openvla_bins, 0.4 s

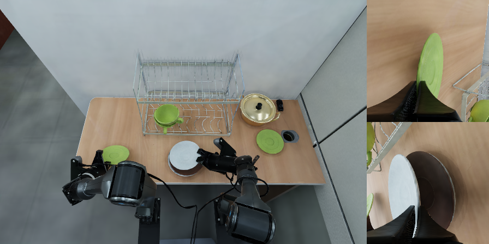R 70 157 903, -61 3 79, 64 60 47, 6. L -311 173 886, 10 -19 98, 10 -98 -20, 5. Camera 936, 1 -51 -86

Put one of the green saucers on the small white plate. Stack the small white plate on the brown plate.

128 127 127 128 126 128 0 128 128 128 128 128 128 0
